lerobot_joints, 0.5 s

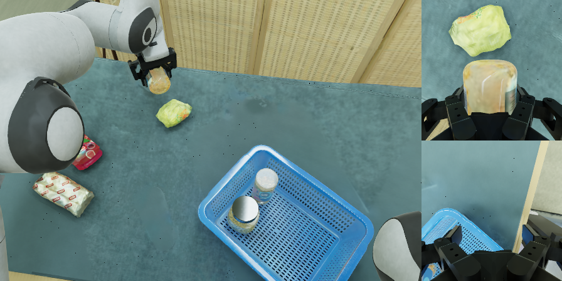R joints -16 -35 -12 -169 -10 135 14, 275 -386 188, 0 0 -100, -98 -20 0, 85. L joints 7 50 -13 -74 12 122 96, 744 217 98, 0 -1 -100, -51 86 0, 63. Camera 100 -41 857, 51 7 -86, 14 -99 0
{"right_j1.pos": -16.1, "right_j2.pos": -34.9, "right_j3.pos": -12.1, "right_j4.pos": -169.3, "right_j5.pos": -9.7, "right_j6.pos": 134.7, "right_j7.pos": 14.4, "right_grip.pos": 100, "left_j1.pos": 7.3, "left_j2.pos": 49.7, "left_j3.pos": -13.5, "left_j4.pos": -74.4, "left_j5.pos": 11.8, "left_j6.pos": 122.5, "left_j7.pos": 96.0, "left_grip.pos": 74}

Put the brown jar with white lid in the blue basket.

{"right_j1.pos": -16.1, "right_j2.pos": -34.9, "right_j3.pos": -12.1, "right_j4.pos": -169.3, "right_j5.pos": -9.7, "right_j6.pos": 134.7, "right_j7.pos": 14.4, "right_grip.pos": 100, "left_j1.pos": 0.9, "left_j2.pos": 31.2, "left_j3.pos": -14.1, "left_j4.pos": -99.6, "left_j5.pos": 9.3, "left_j6.pos": 129.4, "left_j7.pos": 73.2, "left_grip.pos": 27}
